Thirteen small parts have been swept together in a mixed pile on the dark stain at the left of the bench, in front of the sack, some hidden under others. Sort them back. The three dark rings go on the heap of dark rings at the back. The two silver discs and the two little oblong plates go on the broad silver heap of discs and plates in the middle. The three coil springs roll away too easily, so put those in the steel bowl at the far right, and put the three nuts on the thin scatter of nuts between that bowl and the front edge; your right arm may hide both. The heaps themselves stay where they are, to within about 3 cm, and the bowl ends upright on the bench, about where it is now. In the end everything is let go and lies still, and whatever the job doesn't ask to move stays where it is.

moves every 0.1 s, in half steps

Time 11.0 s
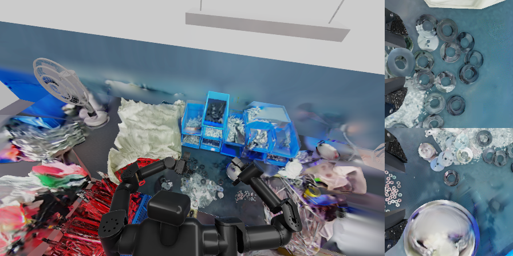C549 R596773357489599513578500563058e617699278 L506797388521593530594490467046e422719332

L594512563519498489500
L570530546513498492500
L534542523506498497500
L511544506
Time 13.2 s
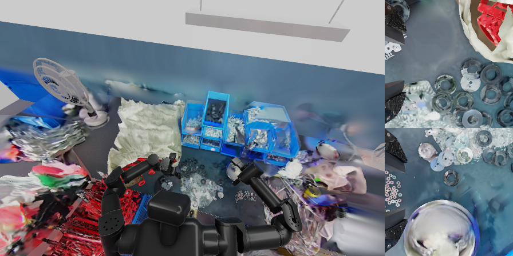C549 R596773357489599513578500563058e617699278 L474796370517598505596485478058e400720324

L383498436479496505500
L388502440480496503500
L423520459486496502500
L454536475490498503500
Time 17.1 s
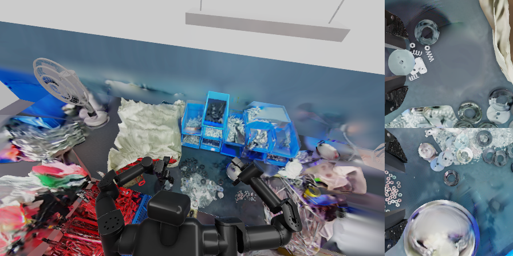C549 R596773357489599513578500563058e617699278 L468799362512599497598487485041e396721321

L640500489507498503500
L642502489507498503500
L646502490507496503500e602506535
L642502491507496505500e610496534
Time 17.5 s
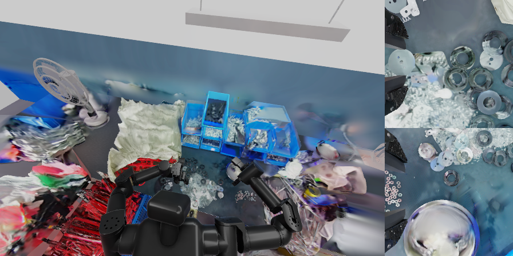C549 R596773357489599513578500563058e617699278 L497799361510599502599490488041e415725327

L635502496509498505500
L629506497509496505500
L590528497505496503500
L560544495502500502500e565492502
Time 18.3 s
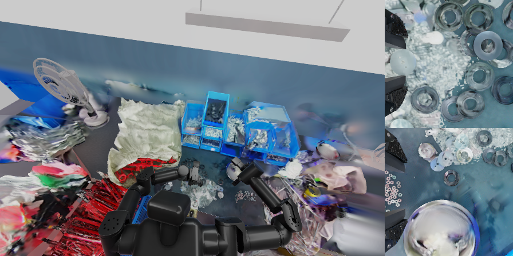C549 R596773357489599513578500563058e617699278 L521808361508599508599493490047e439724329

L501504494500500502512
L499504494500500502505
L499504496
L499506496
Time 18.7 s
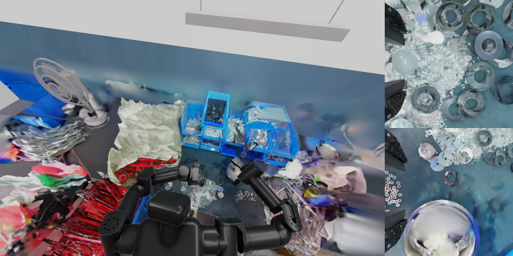C549 R596773357489599513578500563058e617699278 L521808361507599508599494490055e439724329

L500504498
hold
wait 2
L496476501498496500500
L492452501498492500500
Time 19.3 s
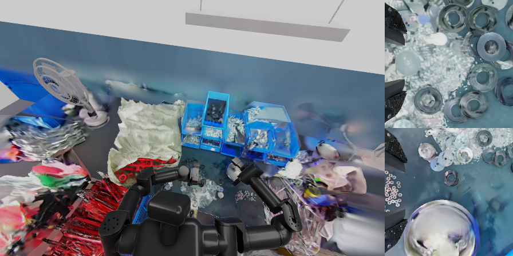C549 R596773357489599513578500563058e617699278 L521806359506600507600495492055e437724329

L453442511498484500500
L412446517496478501500
L376470524496476503500e385478505
L370484523496476501500e385472499
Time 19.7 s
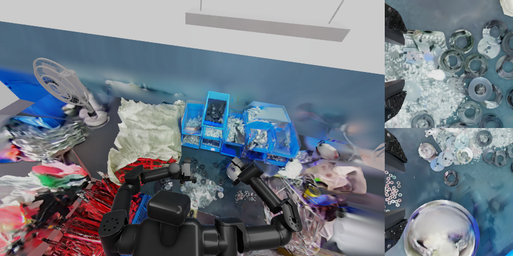C549 R596773357489599513578500563058e617699278 L503798362504600504600495506055e421722330

L362492523496478503500
L362494523496478503500
L366492522496478503500
L365492520496478503500
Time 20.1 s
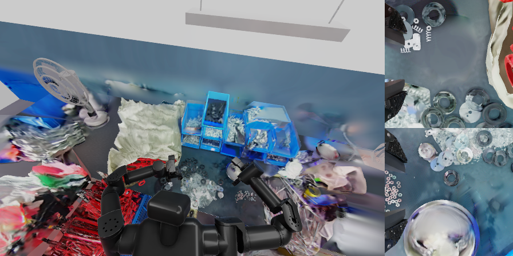C549 R596773357489599513578500563058e617699278 L475797366502600502598498521055e400718325

L371496517496480503500e416466468
L377500516496480503500e427464468
L415514515498486502500
L455530509500492502500
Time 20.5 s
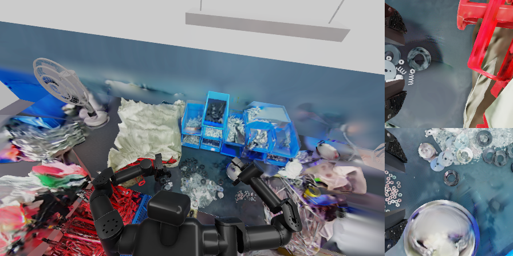C549 R596773357489599513578500563058e617699278 L455799369500600500594500533055e388713320

L484522500
L491508497
hold
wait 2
L497518507500498500500
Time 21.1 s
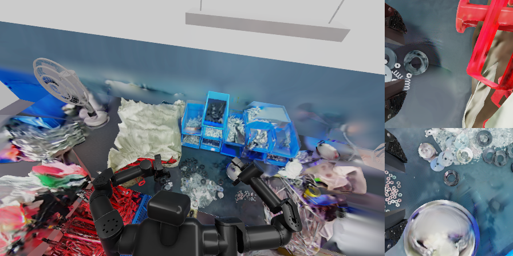C549 R596773357489599513578500563058e617699278 L453801369500600500594500534055e388714320

L496538511500494500500
L497548507
L498544502
L500532500
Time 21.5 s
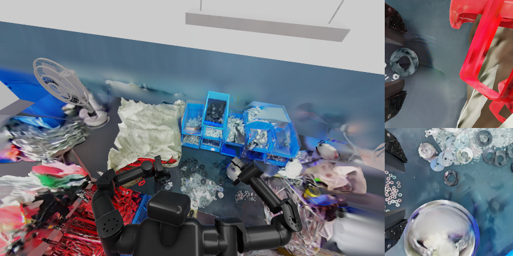C549 R596773357489599513578500563058e617699278 L452809371500600500593500536055e390717320

L500522498
L500508500
hold
L502498500500498500485
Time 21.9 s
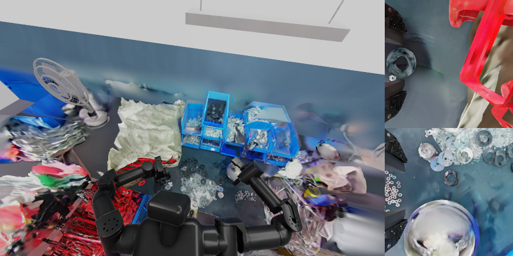C549 R596773357489599513578500563058e617699278 L452811371500600500593500536054e391717320

L502496500500498498485e497486507
L502496500500500498487e497486507
L496500501500500502494
L498482500500500502495
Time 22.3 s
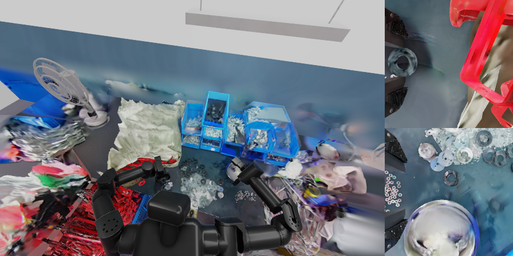C549 R596773357489599513578500563058e617699278 L453810371500600500593500536045e390715321

L498466500500500500495
L499450504502500500505
L499442506
L503462506
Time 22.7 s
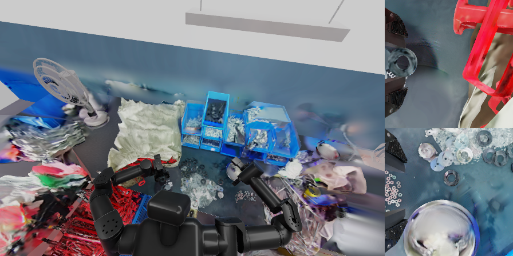C549 R596773357489599513578500563058e617699278 L452802370500600500593500536045e388713320

L501484508
L500496502
hold
hold
L499498504
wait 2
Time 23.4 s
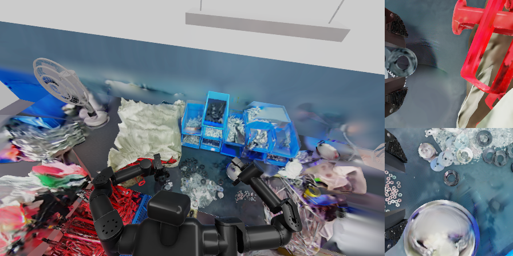C549 R596773357489599513578500563058e617699278 L452801371500600500593500536045e388712321

hold
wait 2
L519498505504506497500
L538498511508512497500
L575496517514524498500
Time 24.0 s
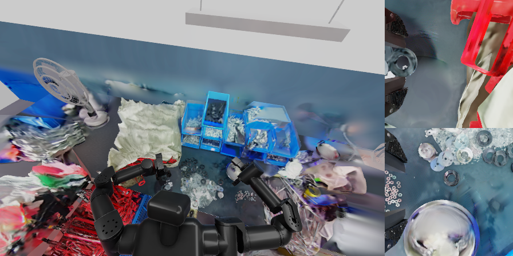C549 R596773357489599513578500563058e617699278 L458800373501600505595497530045e391712322

L599496524520534497500
L621496527521542495500
L624496530524542496500
L630494531526544496500
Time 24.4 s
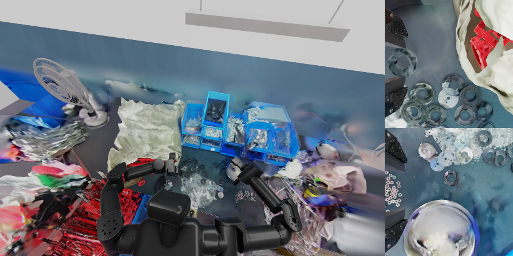C549 R596773357489599513578500563058e617699278 L482799379508598520600491501045e404713329

L628496530526544496500
L626496530526544496500e586508522
L626496530526544496500e589508517
L630496529523542495500
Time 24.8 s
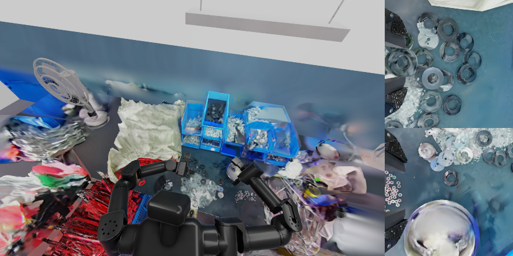C549 R596773357489599513578500563058e617699278 L509798386521592533594490468045e421713334

L625498528524540496500
L592514523520532499500
L563530515516524500500
L527540508508512501500e535524489
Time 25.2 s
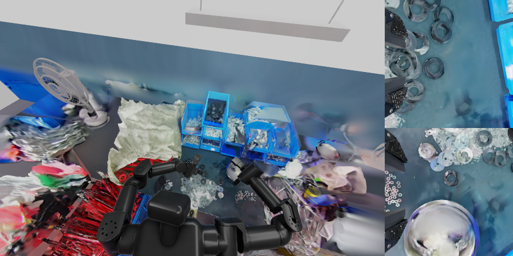C549 R596773357489599513578500563058e617699278 L526800391530586540585494448045e435713335

L512542500e524530486
L503528495498500500514
L503510493498500500514
L501502496500500500511
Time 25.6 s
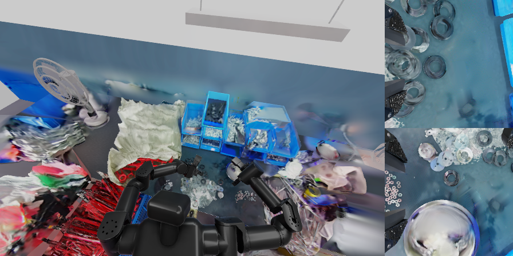C549 R596773357489599513578500563058e617699278 L527804391530586540585494448055e438716333

L502502498500500500505
L502504498
L500504498
L501502496
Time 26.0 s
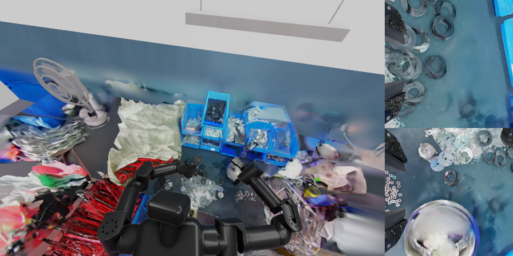C549 R596773357489599513578500563058e617699278 L527804391530586540585494448058e438716333

hold
hold
hold
L496484499497508507500
L491466497492518511500
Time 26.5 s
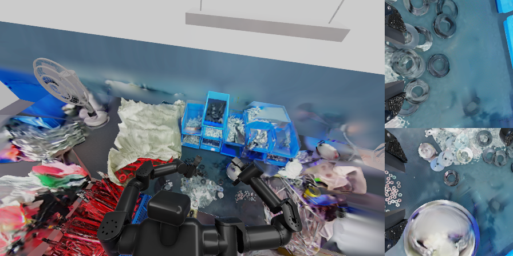C549 R596773357489599513578500563058e617699278 L527803389530588536583495444058e438713334

L462452489488530518500
L428454480487538524500
L395472471484542529468
L382482465484544531468e473454512
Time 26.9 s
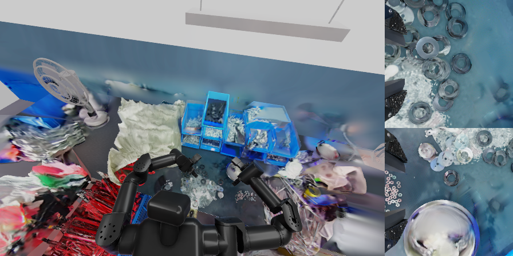C549 R596773357489599513578500563058e617699278 L512797382522596518564499423045e437701338

L373490462485544533473e471464508
L380488457482544529488
L381486459484544529500
L371490461484544531500
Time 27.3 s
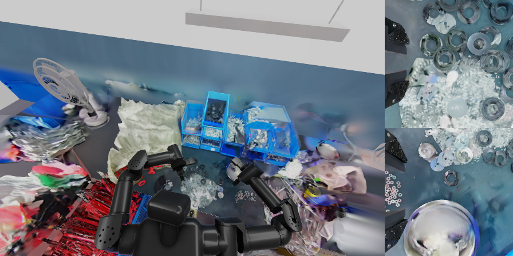C549 R596773357489599513578500563058e617699278 L488795372505600499536498407026e431693339

L377496462484542531500
L384502465486540528500
L424516479493526519500
L456528492498512510500
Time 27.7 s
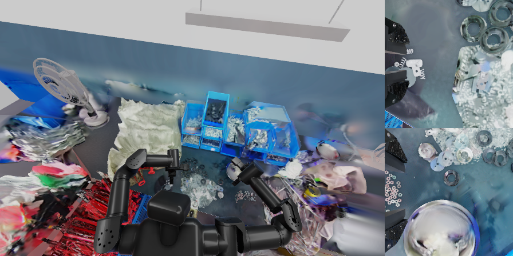C549 R596773357489599513578500563058e617699278 L470797366488599492515494401026e428686339

L485520494499506504500
L493508495
hold
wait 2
L502520500496506499500
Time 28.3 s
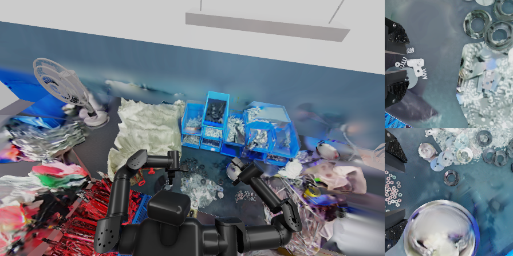C549 R596773357489599513578500563058e617699278 L469799366487599491512493401026e428688339

L506540499493510497500
L501548496496508499500
L497546494496506501500
L497532496e493538497
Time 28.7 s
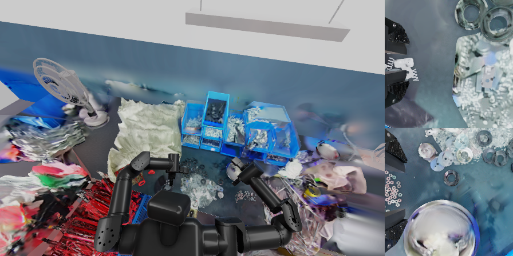C549 R596773357489599513578500563058e617699278 L469807365488599489506490401026e430692339

L495520497e487536496
L501510496500498498494
L503502495500500498494
L501502494500500500485
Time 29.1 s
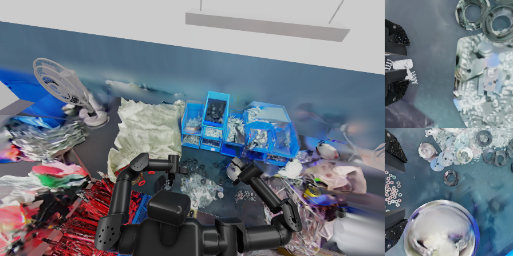C549 R596773357489599513578500563058e617699278 L469809366488599490506491401020e429695339

L501502494498500500488
L501502494498500500491
L499502496498500500495e491516497
L499484496500500500495e486506498
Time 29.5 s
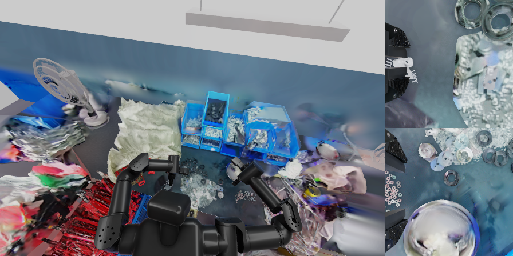C549 R596773357489599513578500563058e617699278 L469809365487599489506490401015e428696339

L501468496500498498495
L503448504500500500504
L500438512
L499460510
